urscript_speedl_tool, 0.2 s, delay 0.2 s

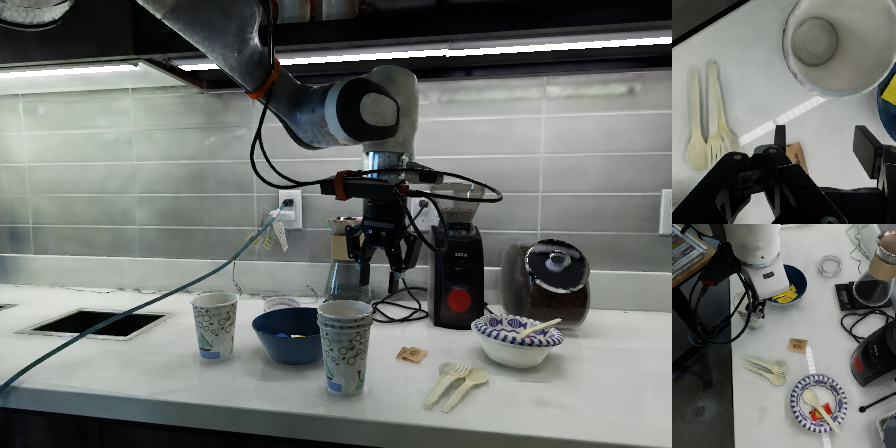R 72 163 643, -7 100 1, -78 -6 62, 54. Camera 325, 0 9 100, 100 1 0

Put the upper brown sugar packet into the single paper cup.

speedl(in_tool([-0.104, -0.007, 0.089, 0.06, -0.04, -0.12]), a=5)
rq_move(97)
